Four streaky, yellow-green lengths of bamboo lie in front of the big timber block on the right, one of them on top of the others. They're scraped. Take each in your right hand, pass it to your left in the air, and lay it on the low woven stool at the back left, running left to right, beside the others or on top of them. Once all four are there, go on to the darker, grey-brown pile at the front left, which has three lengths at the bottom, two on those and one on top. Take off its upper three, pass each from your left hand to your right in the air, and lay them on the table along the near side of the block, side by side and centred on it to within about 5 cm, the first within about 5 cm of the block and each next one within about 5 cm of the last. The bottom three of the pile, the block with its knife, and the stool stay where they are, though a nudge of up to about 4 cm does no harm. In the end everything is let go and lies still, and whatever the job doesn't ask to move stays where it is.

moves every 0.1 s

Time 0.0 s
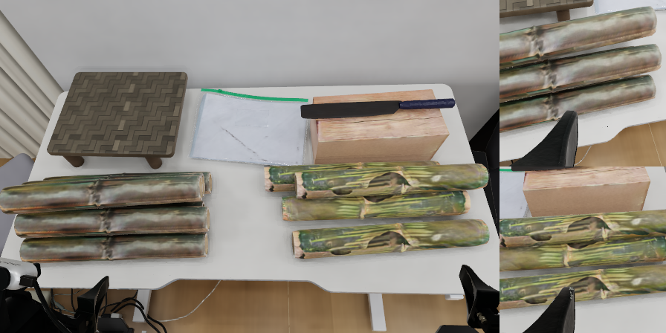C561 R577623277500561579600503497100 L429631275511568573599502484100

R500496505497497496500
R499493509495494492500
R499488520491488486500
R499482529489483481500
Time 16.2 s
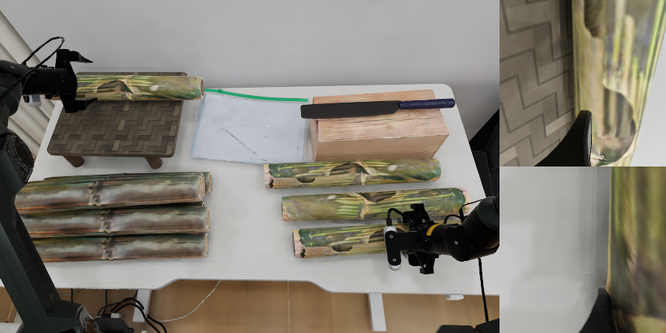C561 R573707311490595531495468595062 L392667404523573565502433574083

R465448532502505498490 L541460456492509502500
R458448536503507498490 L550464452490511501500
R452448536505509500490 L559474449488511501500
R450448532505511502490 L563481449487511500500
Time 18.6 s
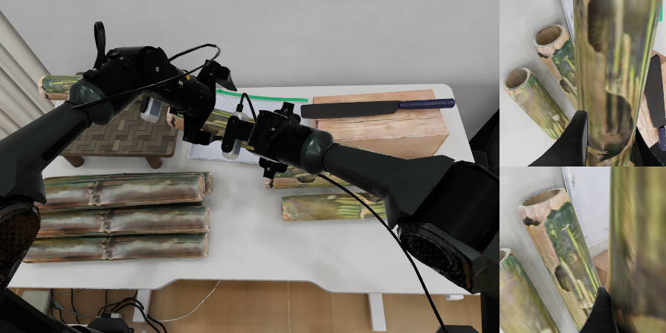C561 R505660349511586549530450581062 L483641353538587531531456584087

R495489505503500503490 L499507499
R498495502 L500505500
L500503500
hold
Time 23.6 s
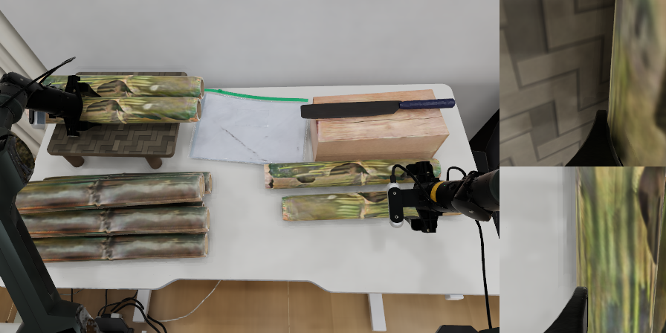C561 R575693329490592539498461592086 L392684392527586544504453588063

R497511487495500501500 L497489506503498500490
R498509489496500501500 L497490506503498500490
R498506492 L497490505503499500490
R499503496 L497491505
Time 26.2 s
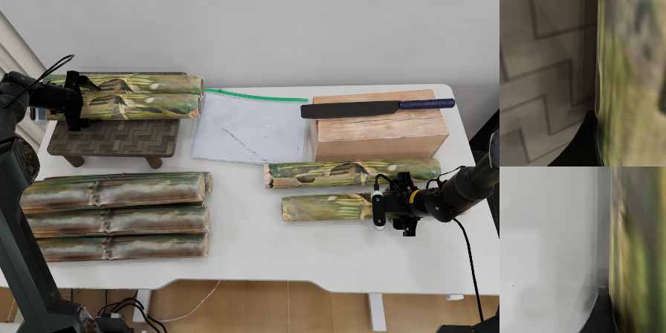C561 R572713332489593535499465594062 L391684397526583549503449586074

R500499501500499499483 L496491483
R498487502501500498483 L503472475498502500500
R497475504 L510455470498504500500
R489459506502503496490 L525448467497506500505
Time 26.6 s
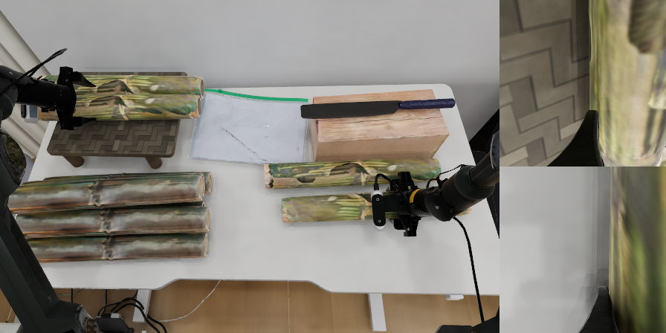C561 R572710332491594534498466594062 L393673391526583549504449586075

R481446511504506495490 L538448467497508500505
R470442510504507497490 L547454464495509500506
R464443506503509500490 L554460462494509500500
R458450502501508503490 L561468462493509500500
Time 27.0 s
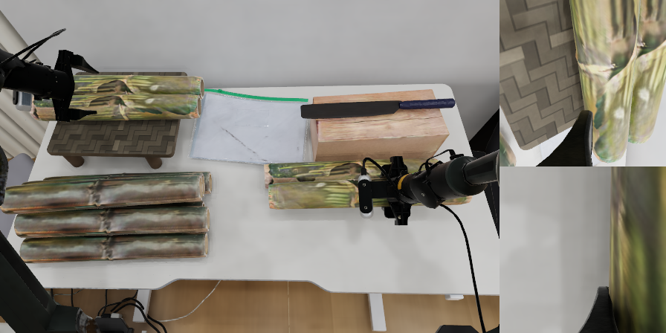C561 R563695333497594535501465594062 L407654381530584546512449585082

R454454502500507504490 L564475463493508500500
R449457507500506506490 L569483467493508501505
R444458513500505506490 L571489471493507501505
R442460519502505505490 L573495474493507501500
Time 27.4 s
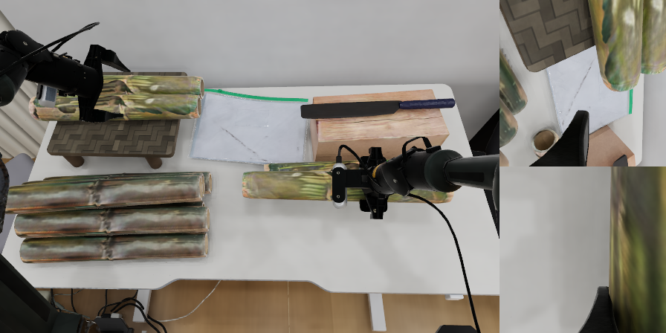C561 R548685333496595531507469595062 L430645371533586539520453586086

R442462523503506503490 L573499477494506502500
R444462526505508501490 L573502479495505502500
R445463527507509500490 L572504481496504502500
R447462525509510499490 L571504479497504502500
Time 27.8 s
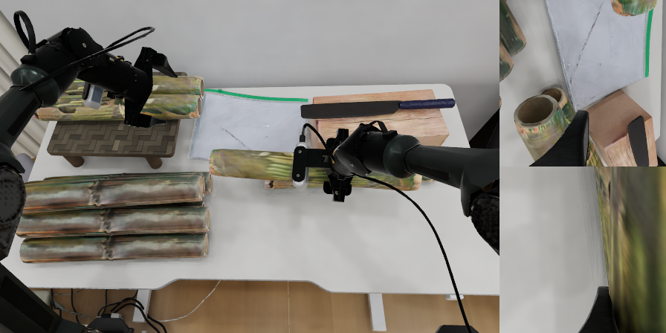C561 R530677340500594534513467593062 L456643364535587533526457586086

R448459524510511499490 L570503477498504501500
R449455522513513500490 L566503474499504501500
R450451520515514502490 L563502472499504501500
R456453516515513503490 L550502475500503501500
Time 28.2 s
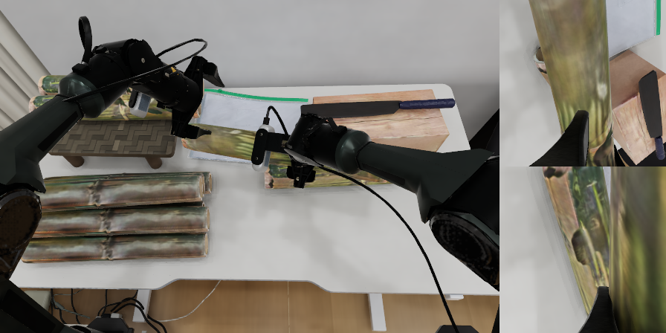C561 R515667346508590543523457587062 L479642355538587531531457585086

R463456513514511504490 L537502479500502501500
R477467510510507504490 L518504488
R488475508507504503490 L505506494
R495481507505502502490 L498507498
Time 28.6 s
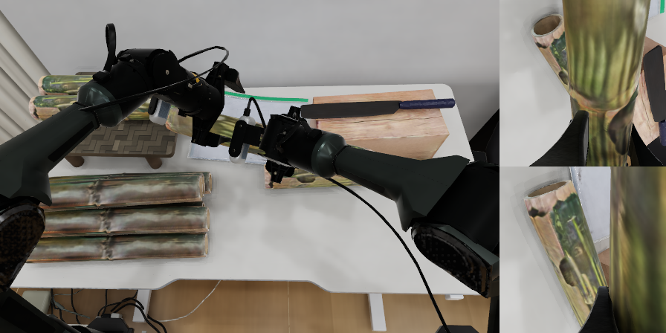C561 R508662347510587548529451582062 L487641351539587531531456584086

R497483507504502502490 L496507499
R496482507504501503490 L497507499
R495481508505501503490 L497507499
R495483507504500503490 L497506499
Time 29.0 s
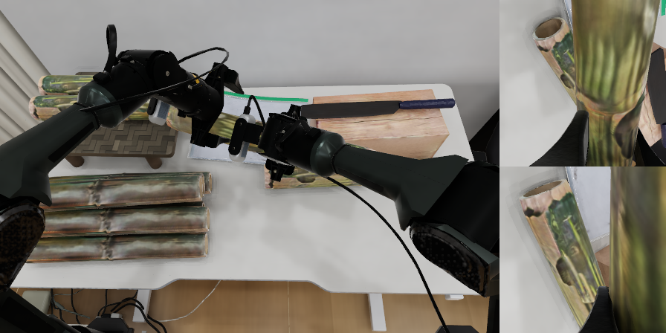C561 R508661348510586549530450581062 L486642351538587531532456584086

R497486505503500502490 L499504499
R498490502 L500503499
R499495501 L500502499
L500502499
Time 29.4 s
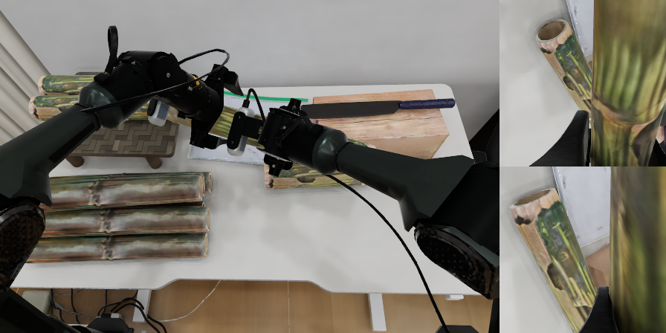C561 R507658350509586551532449580062 L486642351537588531532457584086

hold
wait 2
L505515504499499499500
L511530507499498498500
L515539510
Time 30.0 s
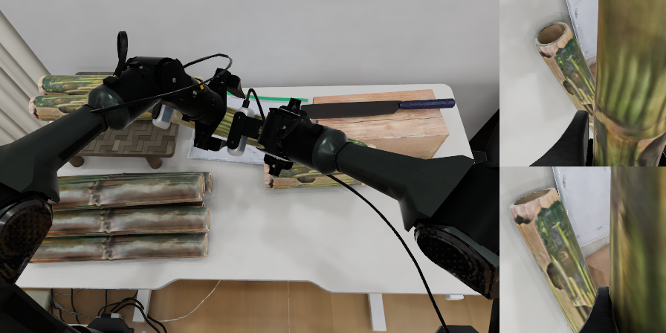C561 R507658350509585551531449580062 L487648353537588531531457585086

L517541512
L514530511
L511520509
L508509506
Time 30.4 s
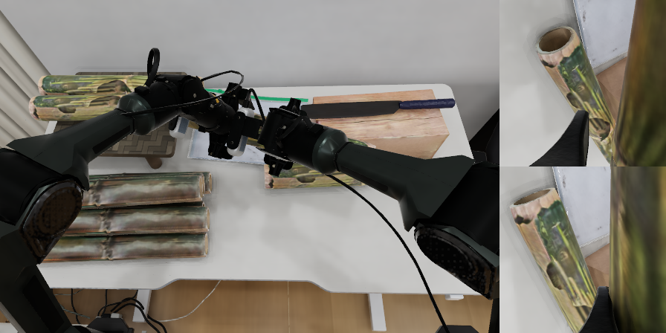C561 R507658350509585551531449580062 L491659355537588530530458586086

L506502504
L504498504501500499489
L503496503501500499489
L503496503501500499463
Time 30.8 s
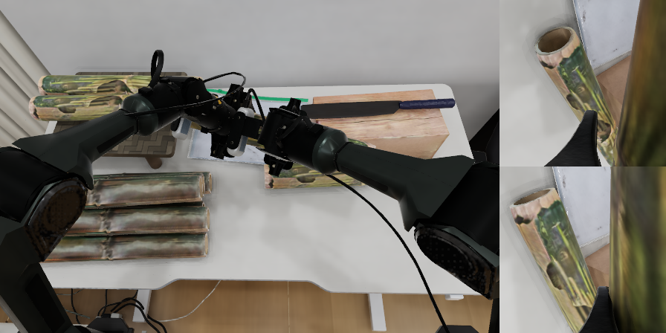C561 R507658349509585551531449580062 L491660355537588530530458586070

L502496502501500499469
L502497501500500499482
L501498499500501500485
L501498499500501500485
L501498499500501500485
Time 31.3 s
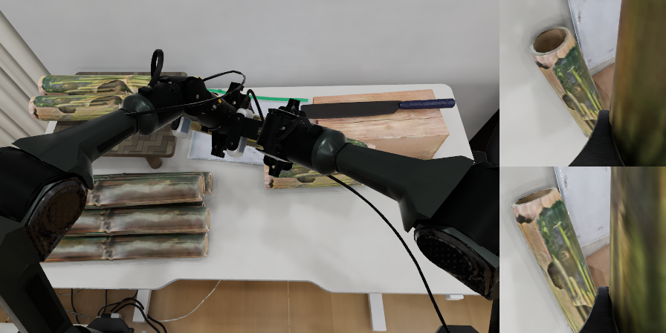C561 R507658349509585551530449580062 L492659356537587531530457585061

R500500500500501501530 L501498499
R500499500500501501530 L501498499
R499488493500501500523 L501498500
R500482484 L501494503
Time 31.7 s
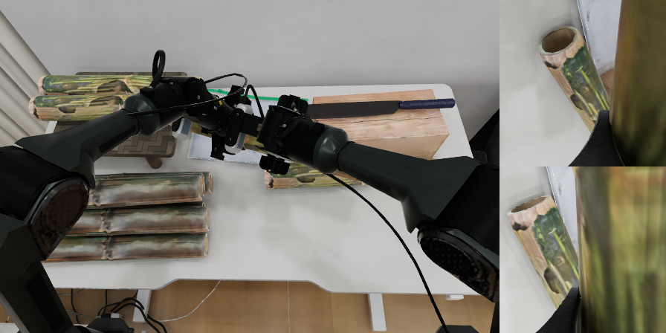C561 R506655350508585553532448579091 L491661355536589529531459586061

R513465477498497498500 L489495509502498499490
R524452472497495498500 L477496514502497499490
R550463482497490497500 L454498521502495500490
R570482493497487496500 L436500527502492500490
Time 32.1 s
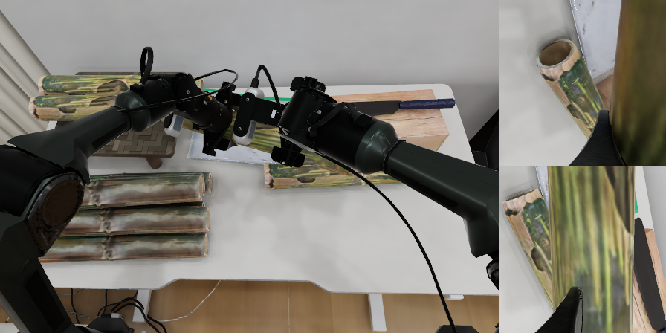C561 R514637345503583555529447579091 L484661358536588530530459586061

R575516503497483494500 L424500527502491499490
R568538509498481495500 L420498525503491499490
R550561511499481496494 L419497521504491499490
R538575512499482497494 L419496518504492499490
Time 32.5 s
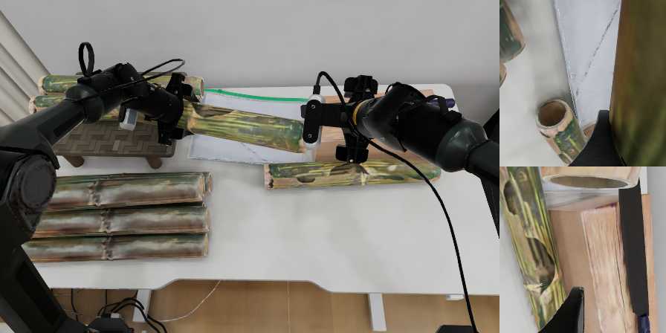C561 R536645349496583556512445582088 L458662368533587535521457587061

R529584509499485499492 L419497515504492499490
R526590506498488499495 L419499513504492499490
R528591498498491500493 L419502512504492499490
R531590493499494500495 L420505511503492500490
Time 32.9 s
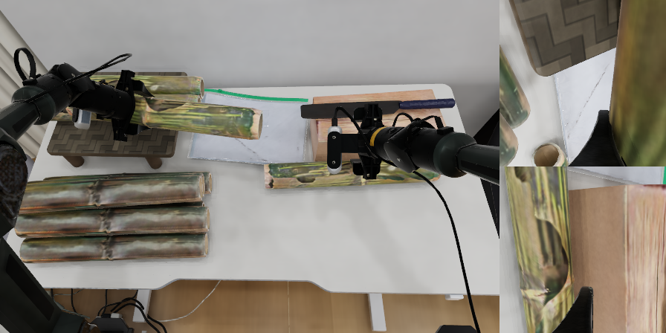C561 R545670352488582556502444583079 L433663373530586542514453587061

R536584486500496499493 L420509511503492499490
R540579481501497497500 L421511511503493499490
R537563478501500497500 L425513509503493499490
R531549477501500497500 L429514506503494499490
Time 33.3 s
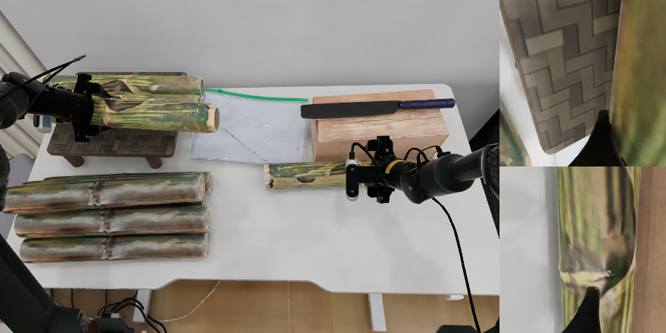C561 R557692349487580559499440580074 L407668377527584546508450586061

R519531481 L446521504503495498490
R511520485 L459527504503497498490
R505514487497501499500 L477531503501498498490
R504513486496501499500 L490532504
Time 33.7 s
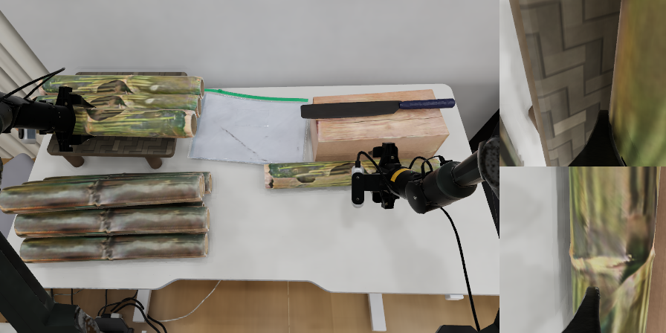C561 R559694348487578562499438578074 L395678378526584548505449586061

R504514485495501499500 L496519503
R504515484495501498500 L496506504
R503512487495500498500 L496498503
R502507492497500499500 L497495502
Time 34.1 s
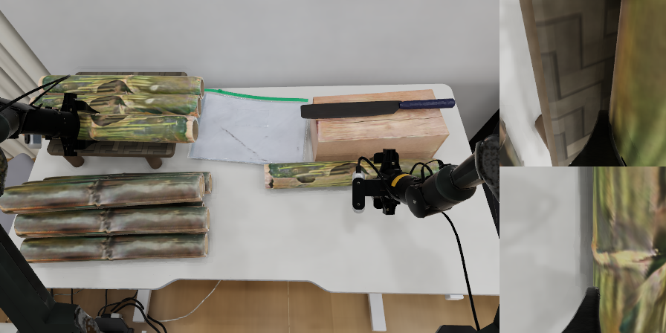C561 R560697345489580559499440580074 L395682378527584548505449586061

R500503497 L497495502
R500502498 L497496502
R500501498 L497496502
L498496502
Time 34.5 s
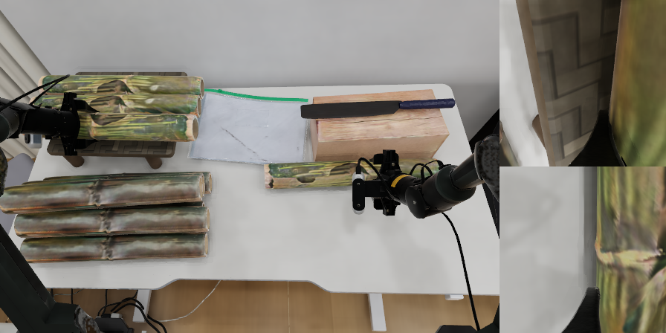C561 R560698345489580559499441581074 L395682378527583548505449586061

L498497501
L499498500
hold
hold
